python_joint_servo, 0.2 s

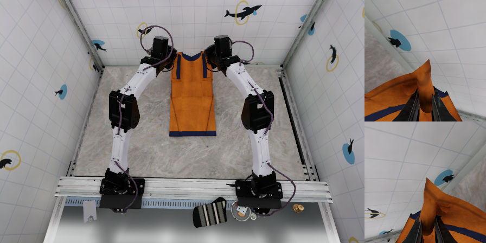R joints 20 133 125 -22 -2 73, 623 -87 227, 81 32 -50, -35 -43 -83, 11. L joints -20 133 124 -22 1 -74, 622 87 225, 81 -29 -50, 36 -42 83, 12. Camera -184 -4 949, 49 4 -87, 3 -100 -3
right.servo_j([0.356, 2.318, 2.177, -0.382, -0.043, 1.270])
right.gripper.move(0.011)
left.servo_j([-0.346, 2.321, 2.165, -0.378, 0.014, -1.285])
left.gripper.move(0.012)

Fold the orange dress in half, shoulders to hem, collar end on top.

right.servo_j([0.359, 2.296, 2.142, -0.361, -0.042, 1.272])
right.gripper.move(0.000)
left.servo_j([-0.351, 2.306, 2.137, -0.359, 0.009, -1.289])
left.gripper.move(0.000)
